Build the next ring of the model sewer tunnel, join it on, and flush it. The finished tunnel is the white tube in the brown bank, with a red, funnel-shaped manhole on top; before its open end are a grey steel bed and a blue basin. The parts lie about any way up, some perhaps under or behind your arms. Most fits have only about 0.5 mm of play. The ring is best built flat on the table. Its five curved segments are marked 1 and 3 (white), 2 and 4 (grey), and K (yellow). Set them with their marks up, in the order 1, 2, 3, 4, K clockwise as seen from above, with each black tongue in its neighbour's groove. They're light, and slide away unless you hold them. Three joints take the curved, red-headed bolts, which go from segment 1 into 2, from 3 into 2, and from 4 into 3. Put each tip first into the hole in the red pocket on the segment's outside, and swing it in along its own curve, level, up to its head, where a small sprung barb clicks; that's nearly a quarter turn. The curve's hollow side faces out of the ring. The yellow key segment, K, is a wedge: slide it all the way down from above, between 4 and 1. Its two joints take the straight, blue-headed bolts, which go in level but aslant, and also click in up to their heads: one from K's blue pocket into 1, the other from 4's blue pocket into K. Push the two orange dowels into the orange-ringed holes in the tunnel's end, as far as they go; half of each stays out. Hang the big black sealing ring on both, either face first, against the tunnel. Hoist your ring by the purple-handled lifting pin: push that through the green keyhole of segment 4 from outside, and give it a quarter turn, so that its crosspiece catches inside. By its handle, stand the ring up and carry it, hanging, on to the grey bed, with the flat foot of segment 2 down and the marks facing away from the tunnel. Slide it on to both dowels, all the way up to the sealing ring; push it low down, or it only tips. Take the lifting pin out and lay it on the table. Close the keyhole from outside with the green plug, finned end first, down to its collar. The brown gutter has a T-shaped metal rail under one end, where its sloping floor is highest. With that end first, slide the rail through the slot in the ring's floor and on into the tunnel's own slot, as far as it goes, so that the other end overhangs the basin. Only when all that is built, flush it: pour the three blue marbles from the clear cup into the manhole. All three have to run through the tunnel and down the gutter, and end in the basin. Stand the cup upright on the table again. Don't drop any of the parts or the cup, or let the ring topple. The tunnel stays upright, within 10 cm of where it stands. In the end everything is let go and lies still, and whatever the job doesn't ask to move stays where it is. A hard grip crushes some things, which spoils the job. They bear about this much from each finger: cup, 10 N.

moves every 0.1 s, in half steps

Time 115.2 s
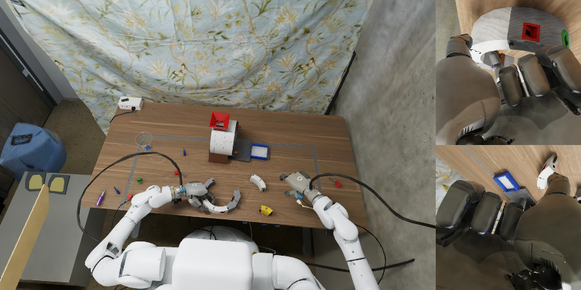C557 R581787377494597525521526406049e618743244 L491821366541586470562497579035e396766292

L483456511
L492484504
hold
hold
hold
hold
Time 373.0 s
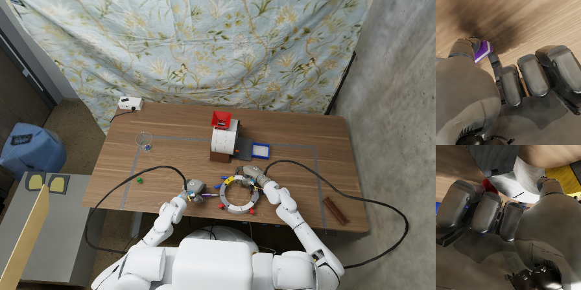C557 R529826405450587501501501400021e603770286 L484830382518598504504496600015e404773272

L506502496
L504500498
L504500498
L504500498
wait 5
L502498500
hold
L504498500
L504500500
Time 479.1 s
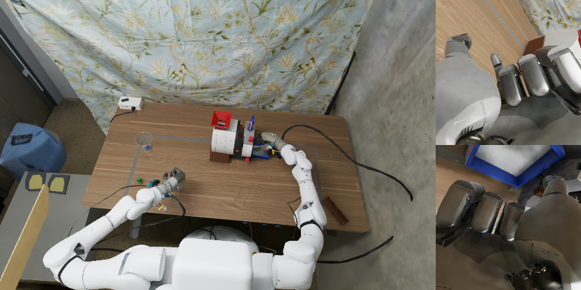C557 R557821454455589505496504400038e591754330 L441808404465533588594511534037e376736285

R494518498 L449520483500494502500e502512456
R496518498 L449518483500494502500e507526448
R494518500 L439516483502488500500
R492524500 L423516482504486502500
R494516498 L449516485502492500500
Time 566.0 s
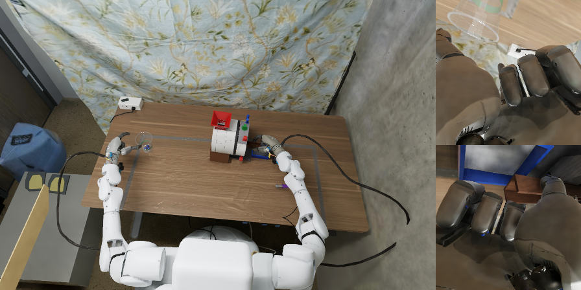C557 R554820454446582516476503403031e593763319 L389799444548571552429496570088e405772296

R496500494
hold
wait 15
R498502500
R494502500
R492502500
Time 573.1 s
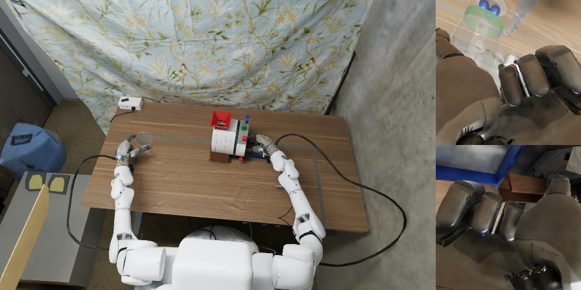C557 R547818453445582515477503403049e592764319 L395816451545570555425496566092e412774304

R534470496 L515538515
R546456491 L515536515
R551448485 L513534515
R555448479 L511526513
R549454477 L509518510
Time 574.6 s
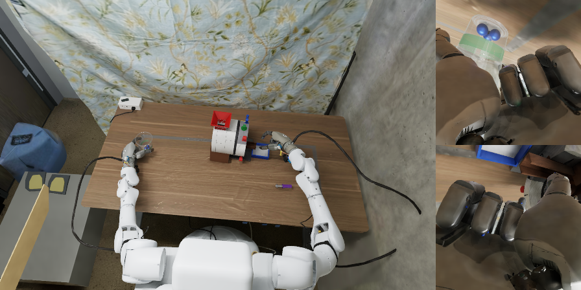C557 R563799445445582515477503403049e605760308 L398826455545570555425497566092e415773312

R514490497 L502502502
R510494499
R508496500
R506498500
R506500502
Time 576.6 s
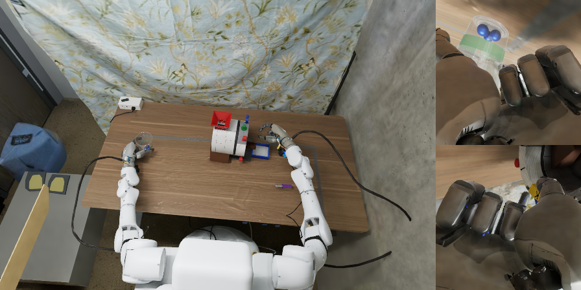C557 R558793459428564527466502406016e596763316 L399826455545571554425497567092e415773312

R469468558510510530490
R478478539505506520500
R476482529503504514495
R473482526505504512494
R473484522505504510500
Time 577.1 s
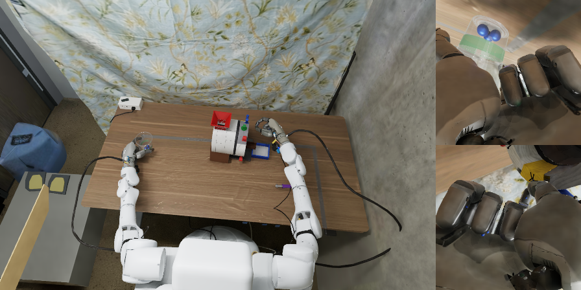C557 R553788467421551534461501408000e588763322 L399826455545571554425497567092e415773312

R475490513
R476494507
R476496505
R480496503
R480496503
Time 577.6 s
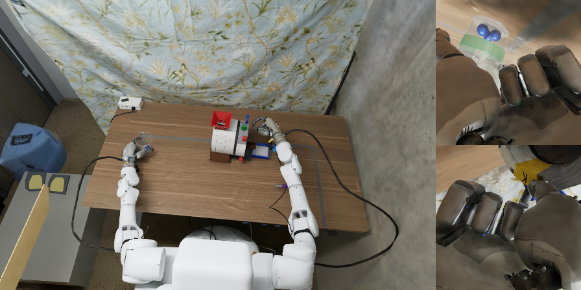C557 R549788469421550535460500408000e586764323 L399826455545571554425497567092e415773312

R480496503
R480496503
R480494503
R486494503
R490496501
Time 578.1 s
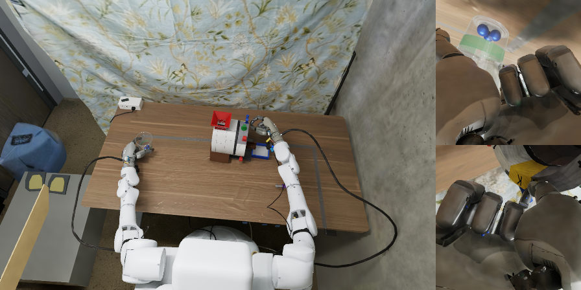C557 R546788469421550535460500408000e585764324 L399826455545571554425497567092e415773312

R494496500
R494496500
R494496500
R496498500
R496498500
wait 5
R498500500
R496502502
R496502502
hold
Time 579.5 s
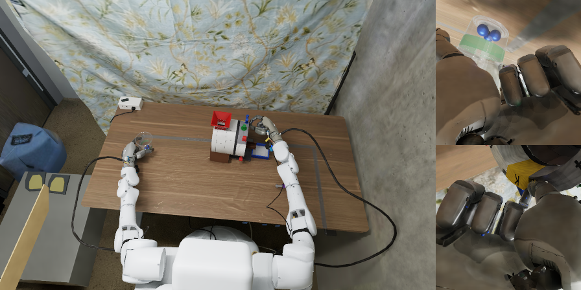C557 R545787469421550535460501408000e584764324 L399826455545571554425497567092e415773312

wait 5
R498500500
hold
R496500500
R496500500
hold
hold
hold
hold
R508500498500500500514 L500500500500500500496
R516500497500500500506
R534500494 L500500500500500500494
R548500491 L500500500500500500495
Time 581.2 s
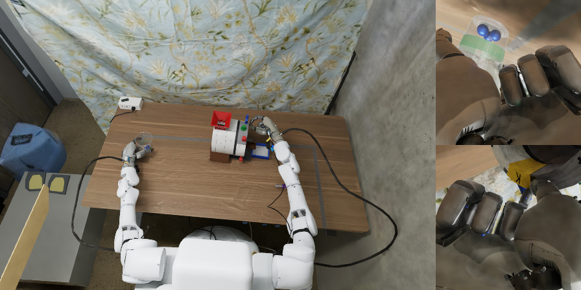C557 R547787469420550534461501408004e585764324 L399826455545571554425497567087e415773312

R576498490498502500521 L500500500500500500493
R585492487498502500522 L500500500500500500495
R568490490500502500511
R563492480500502500514
R564492468500502500513
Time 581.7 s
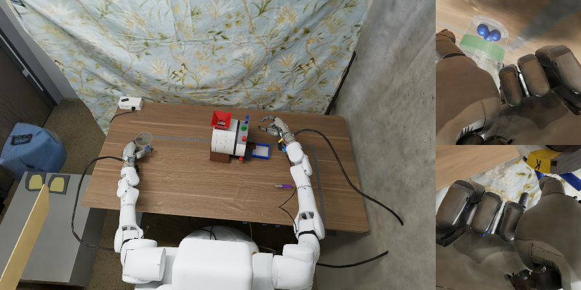C557 R562785465420550534461500408029e592763320 L399826455545571554425497567080e415773312

R568492466500502498507
R566490460500502498508 L500500500500500500495
R563490452500500500508 L500500500500500500495
R565492452500502500505
R565494452500502500508
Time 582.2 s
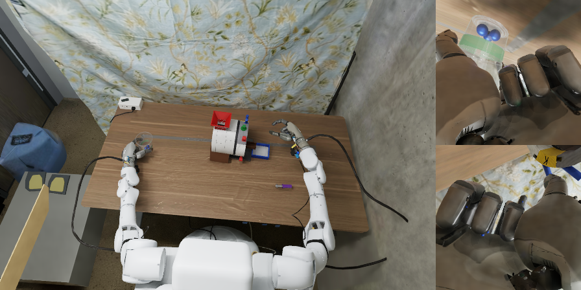C557 R576782456421550535460501408041e600763311 L399826455545571554425497567075e415773312

R563490448500500500508
R563492450500502500505
R565492450500502498508
R563492448500500498508e537486454
R563490452
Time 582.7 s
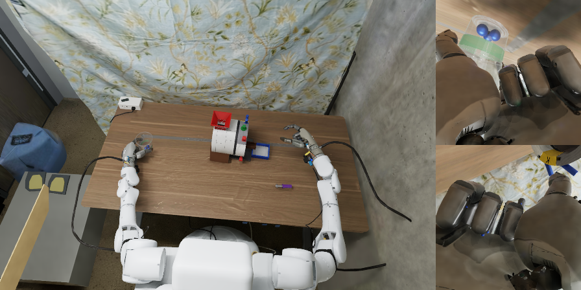C557 R589779444420550535461501408053e607762301 L399826455545571554425497567075e415773312

R563492450498502498508 L500500500500500500495
R561490450498502500508 L500500500500500500495
R558490455500500498505
R540494470
R535496476500502500508
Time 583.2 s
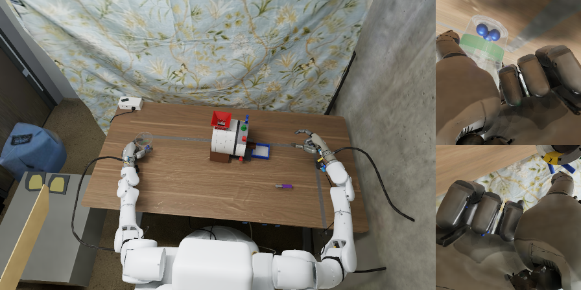C557 R600777435421550534461501408061e612760294 L399826455545571554425497567071e415773312

R533496474500502500508
R533496474
R527494480
R521494485
R519496487
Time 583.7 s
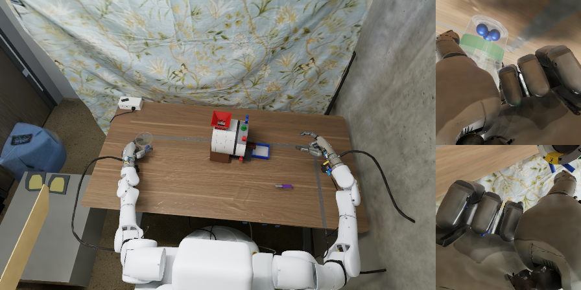C557 R605776430421550535460501408068e614759290 L399826455545571554425497567071e415773312

R519498487
R517498487
R517496487
R515496489
R512496493
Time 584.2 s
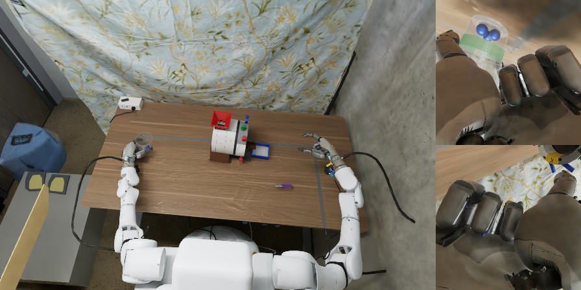C557 R608776428421550535460501408068e615758288 L399826455545571554425497567071e415773312

R508498496
R506498498
R506498498
R506498498
R506498498
R504500498
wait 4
L500490500
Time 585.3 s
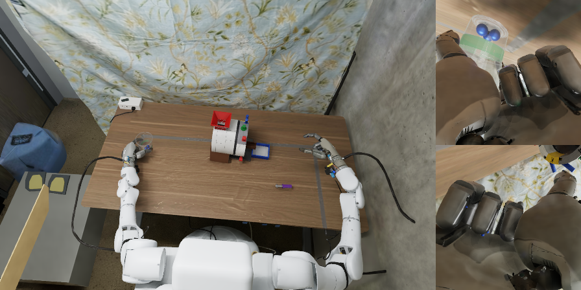C557 R609775428421550535460501408068e615758288 L399826455545571554425497567071e415773312

L500482500
L500464500
L496452498
L496464498
L494484498
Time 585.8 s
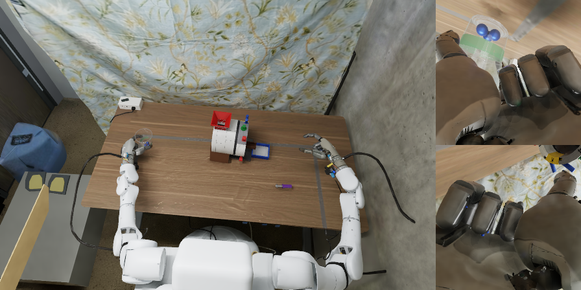C557 R609775428421550535460501408068e615758288 L400818456546570554426496567071e414773309

L494500496
L494502498
L494500498
L494500498
L496498500
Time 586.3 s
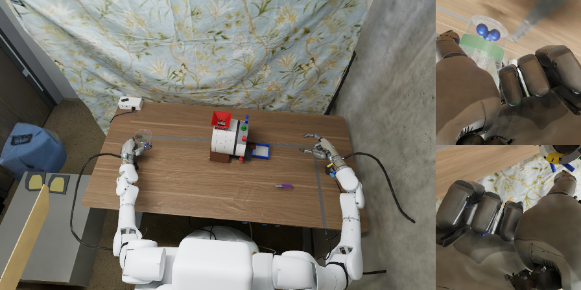C557 R609775428421550535460501408068e615758288 L399819455545571554426497567071e414773309

hold
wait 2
L514490503500502502500
L531480508500504502500
L559462517502510504500
L581452521502514506500
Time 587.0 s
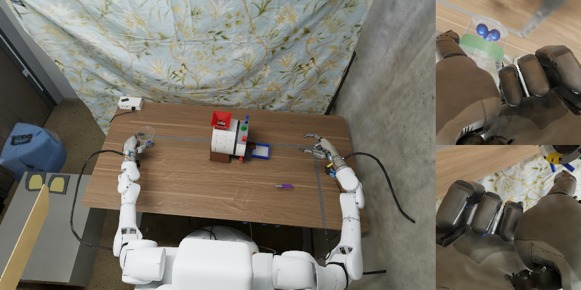C557 R609775428421550535460501408068e615758288 L403815457545571553427495568071e414774309

L591446523504514508500
L592444525504514506500
L592444525504516506500
L590442525504516508500
L588440525504514508500
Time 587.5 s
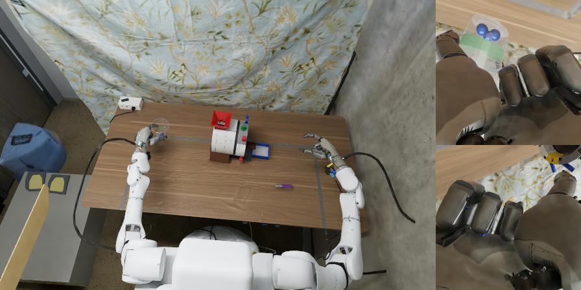C557 R609775428421550535460501408068e615758288 L425801462547573549437489577071e417774312

L590440527504514506500
L592440527504514506500
L590440525504514506500
L590438525506516506500e504484534
L590438525506516506500e504482538
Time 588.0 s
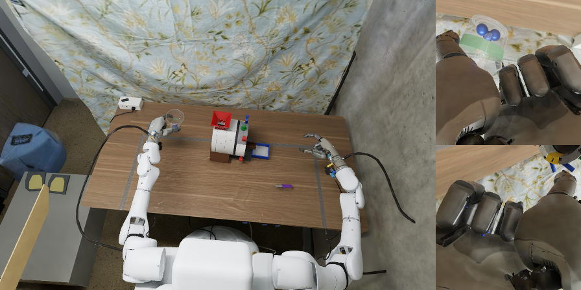C557 R609775428421550535460501408068e615758288 L445789468549574546447483583071e419771318

L588440525504514508500
L588440525504514508500
L590438527504514508500
L590438527504514508500
L590438525504514506500
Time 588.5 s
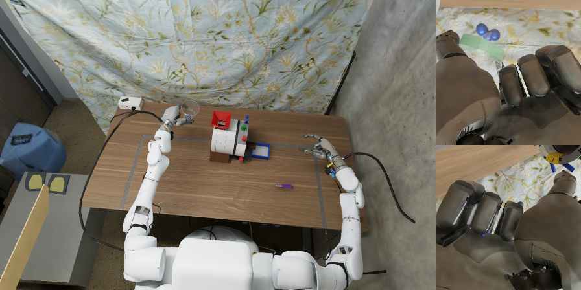C557 R609775428421550535460501408068e615758288 L464776474549576542458478588071e423767328

L588438525504514506500
L573446522507512510500
L561452521509510514500
L539468514513508519500
L525478509515506523500
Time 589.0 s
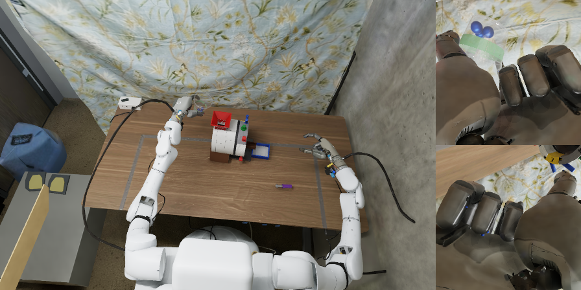C557 R609775428421550535460501408068e615758288 L478765478543579544469467589071e426762335

L508490506518502527500
L502494504518502527500
L504496502518502527500
L502494502518500527500
L506492500518502527500
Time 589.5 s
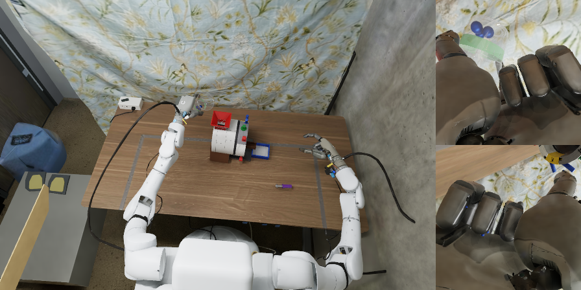C557 R609775428421550535460501408068e615758288 L477764479524579557479447582071e424761335

L508490498518502527500
L508488498518502529500
L510488497518502527500
L508492498511500515500
L506498498504500506500
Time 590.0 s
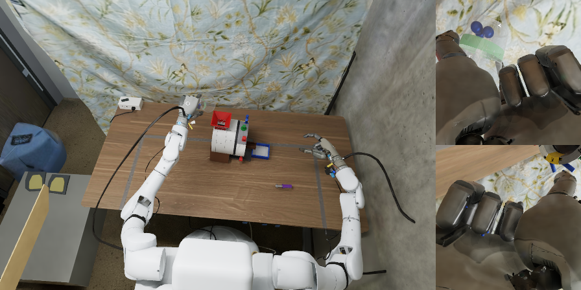C557 R609775428421550535460501408068e615758288 L477762479510574566491435575071e422760335

L504498500
hold
hold
hold
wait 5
L502498498504498504500
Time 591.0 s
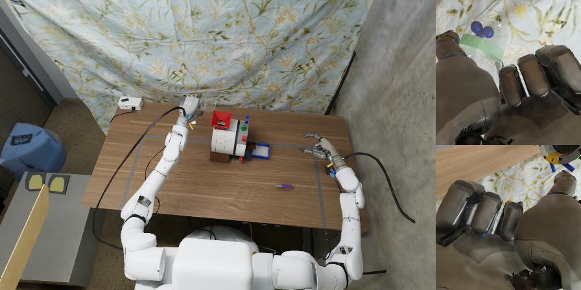C557 R609775428421550535460501408068e615758288 L478761479509574567491434574071e422760335

L504496496509498510500
L512496493513498517500
L516498491517496523500
L517498489517496523500
L519500487515500523500
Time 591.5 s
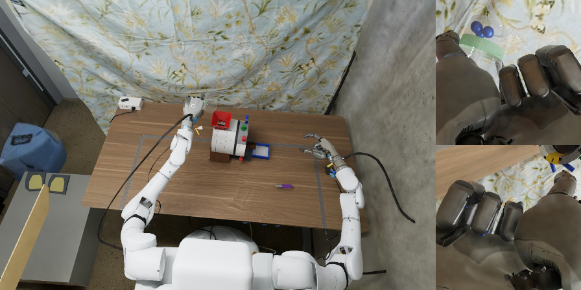C557 R609775428421550535460501408068e615758288 L480759478494564577502423564071e422761335

L519500487515502523500
L515498489515500523500
L514496491513500521500
L512496493511500517500
L508494494511500515500
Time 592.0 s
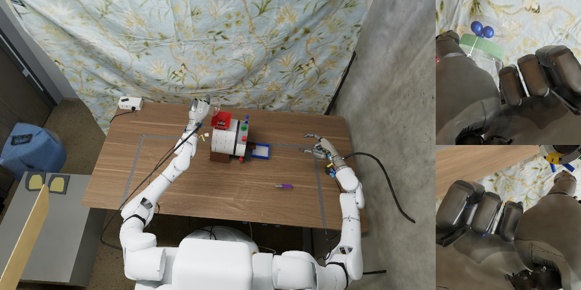C557 R609775428421550535460501408068e615758288 L483757475484552584517417554070e422761334

L508494494509500516500
L510494493509500516500
L510492495511500515500
L510492495511500515500
L508496496509500516500
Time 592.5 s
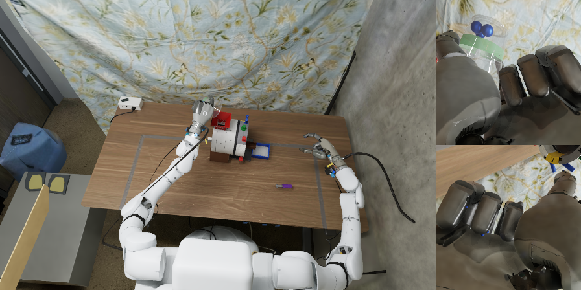C557 R609775428421550535460501408068e615758288 L485755474477541588529416546070e421760335

L506494494509500514500
L506494496509500514500
L506494496509500514500
L506494496509500514500
L508492496509500514500
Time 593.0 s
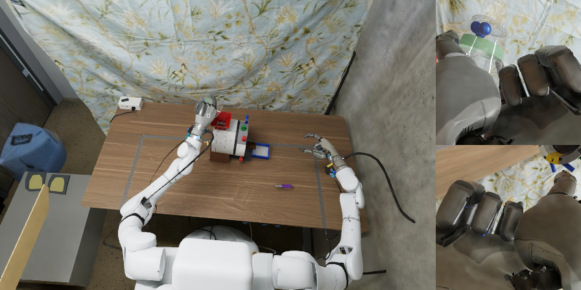C557 R609775428421550535460501408068e615758288 L487753473473530591539417539070e421760335

L508492496509500516500
L508492494511500517500
L508492494513498517500
L508494494511498515500
L510496495509500516500
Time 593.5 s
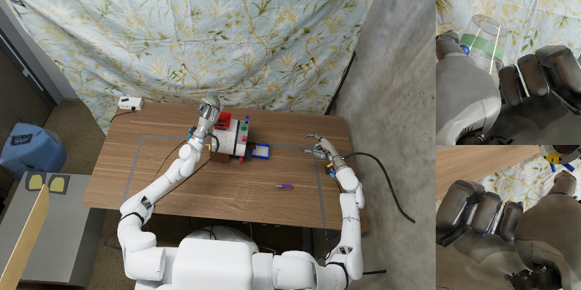C557 R609775428421550535460501408068e615758288 L489751471469516594552420531070e421759336

L508496498507500510500
L500498500
hold
hold
hold
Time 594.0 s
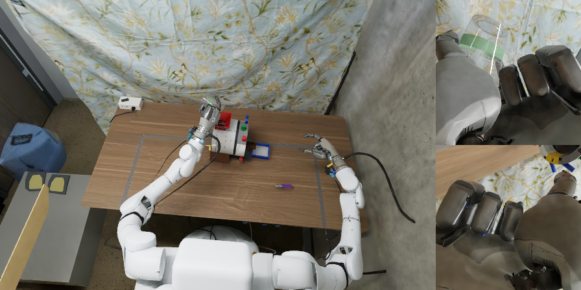C557 R609775428421550535460501408068e615758288 L490750471468513594554421529070e421759336

hold
hold
hold
hold
hold
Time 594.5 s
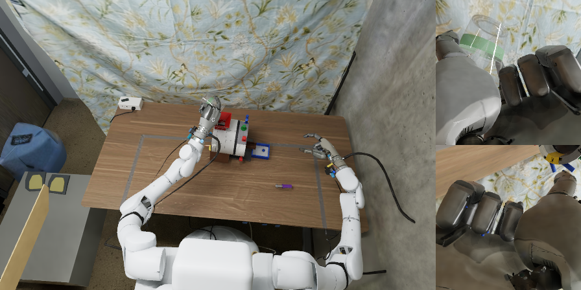C557 R609775428421550535460501408068e615758288 L490750471468513594554421529070e421759336

hold
hold
hold
hold
hold
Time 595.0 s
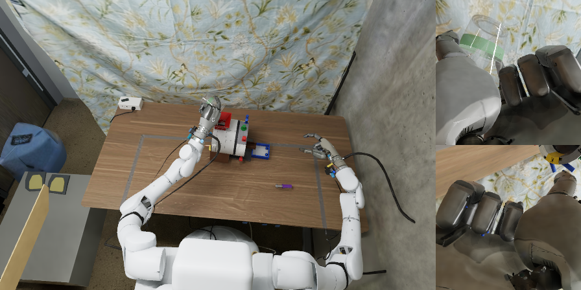C557 R609775428421550535460501408068e615758288 L490750471468513594554421529070e421759336

hold
hold
hold
hold
hold
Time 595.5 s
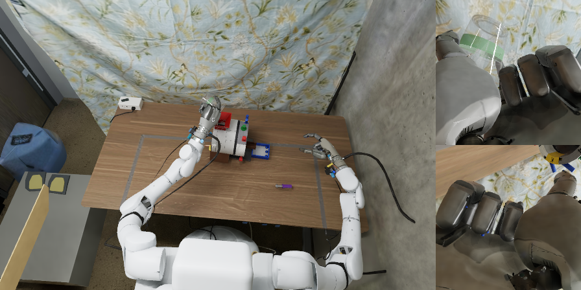C557 R609775428421550535460501408068e615758288 L490750471468513594554421529070e421759336

hold
hold
hold
L498504502496500496500
L494508504491500488500
L486512507485500479500
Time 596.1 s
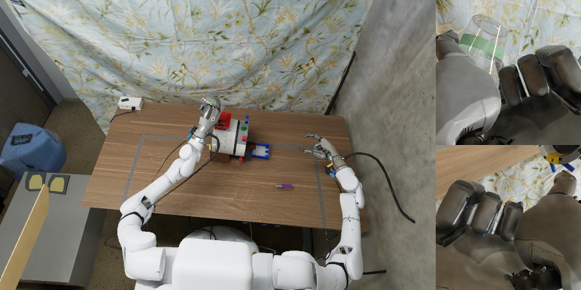C557 R609775428421550535460501408068e615758288 L489752471469520593549420533070e421759336

L481514511480500471500
L481514511480500469500
L481514511480500467500
L481514511480500467500
L479512511480500469500
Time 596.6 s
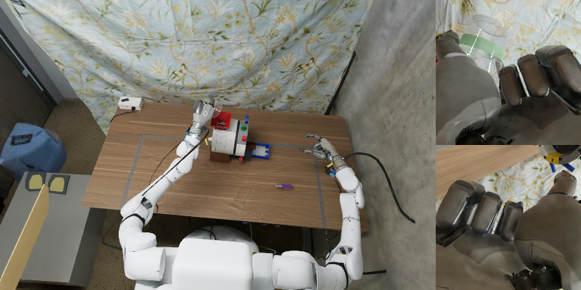C557 R609775428421550535460501408068e615758288 L485756474479544587526417548070e421760335

L479510511480500469500
L479510511480498467500
L479510511478498467500
L479512511478500469500
L474508509480500469500
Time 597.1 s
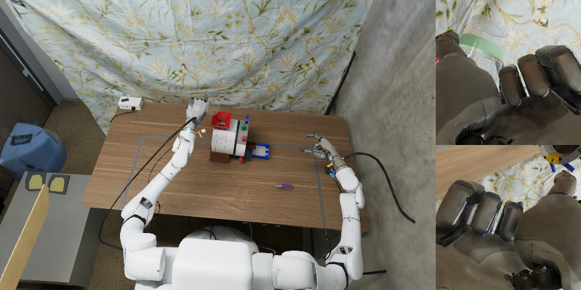C557 R609775428421550535460501408068e615758288 L481760477495564577503423564070e422761334

L470510508480498467500
L464510504480498467500
L462510502480498469500
L458510500480498469500
L456510498478498469500
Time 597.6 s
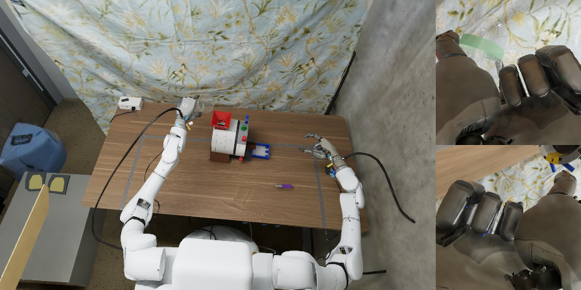C557 R609775428421550535460501408068e615758288 L474763477515576563483439578070e421762333

L454514497480498469500
L452514497482496469500
L445532489482492471500
L441546483484488471500
L459538486491490482500
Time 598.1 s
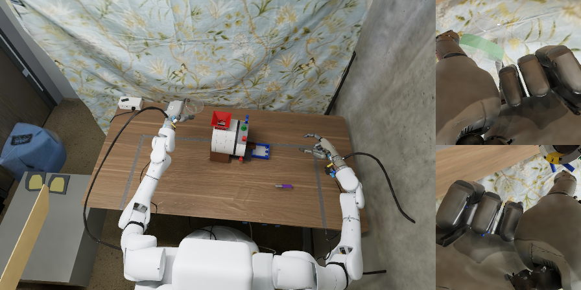C557 R609775428421550535460501408068e615758288 L465768475531579553467456584070e419764329

L463542482493490486500
L461544478493488484500
L448558475493484482500
L448562473493484482500
L450562471491484482500
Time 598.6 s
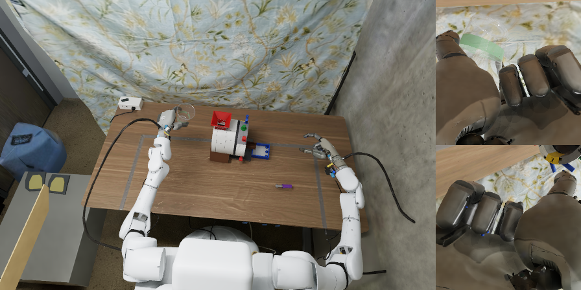C557 R609775428421550535460501408068e615758288 L454780470536577553452467581070e420770321

L448562471491484482500
L467538482495490488500
L467540480495490490500
L459544478495488486500e496512472
L448560473493484482500e496514466
